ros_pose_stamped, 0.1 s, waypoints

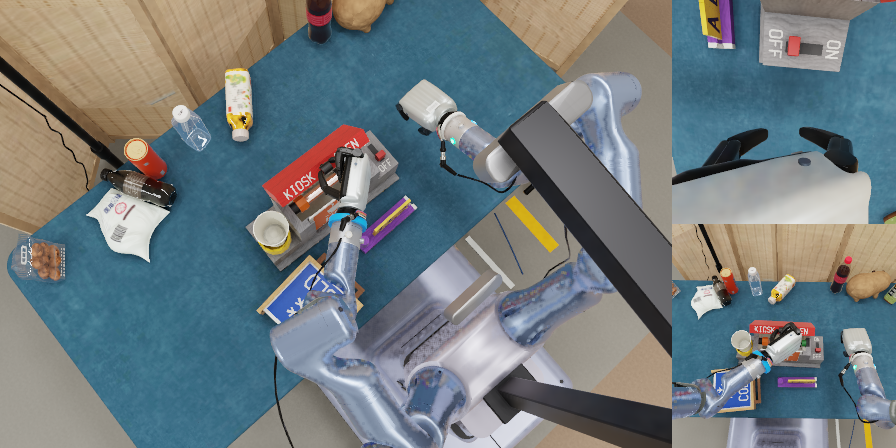R 447 -260 168, 0 0 -100, 100 5 0, 32, tips -2 74 130, 0 128 137, -11 89 83, -29 88 79, -49 93 78. L 473 -20 272, 81 16 -56, 20 -98 -1, 23, tips 8 71 133, 10 118 139, 16 85 84, 33 86 78, 51 92 73. Camera 204 194 1292, 16 -15 -98, -66 -75 1
right_pose: {position: {x: 0.4465, y: -0.2597, z: 0.1679}, orientation: {x: -0.691, y: -0.723, z: 0.001, w: 0.000}}
right_gripper: {position: 0.0321}
right_thumb: {thumb_x: -0.0018, thumb_y: 0.0742, thumb_z: 0.1302}
right_index: {index_x: 0.0001, index_y: 0.1283, index_z: 0.1365}
right_middle: {middle_x: -0.0113, middle_y: 0.0893, middle_z: 0.0827}
right_ring: {ring_x: -0.0295, ring_y: 0.0884, ring_z: 0.0794}
right_little: {little_x: -0.0488, little_y: 0.0934, little_z: 0.0782}
left_pose: {position: {x: 0.4725, y: -0.0204, z: 0.2724}, orientation: {x: -0.880, y: -0.086, z: -0.465, w: 0.048}}
left_gripper: {position: 0.0225}
left_thumb: {thumb_x: 0.0076, thumb_y: 0.0711, thumb_z: 0.1330}
left_index: {index_x: 0.0100, index_y: 0.1178, index_z: 0.1393}
left_middle: {middle_x: 0.0156, middle_y: 0.0852, middle_z: 0.0841}
left_ring: {ring_x: 0.0329, ring_y: 0.0863, ring_z: 0.0775}
left_little: {little_x: 0.0513, little_y: 0.0925, little_z: 0.0734}

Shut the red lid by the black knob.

right_pose: {position: {x: 0.4461, y: -0.2598, z: 0.1678}, orientation: {x: -0.690, y: -0.723, z: 0.001, w: 0.000}}
right_gripper: {position: 0.0303}
right_thumb: {thumb_x: -0.0018, thumb_y: 0.0736, thumb_z: 0.1303}
right_index: {index_x: 0.0001, index_y: 0.1288, index_z: 0.1367}
right_ring: {ring_x: -0.0295, ring_y: 0.0884, ring_z: 0.0796}
left_pose: {position: {x: 0.4461, y: -0.0201, z: 0.2555}, orientation: {x: -0.882, y: -0.091, z: -0.460, w: 0.047}}
left_gripper: {position: 0.0124}
left_thumb: {thumb_x: 0.0077, thumb_y: 0.0700, thumb_z: 0.1333}
left_ring: {ring_x: 0.0330, ring_y: 0.0862, ring_z: 0.0777}
left_little: {little_x: 0.0512, little_y: 0.0925, little_z: 0.0733}
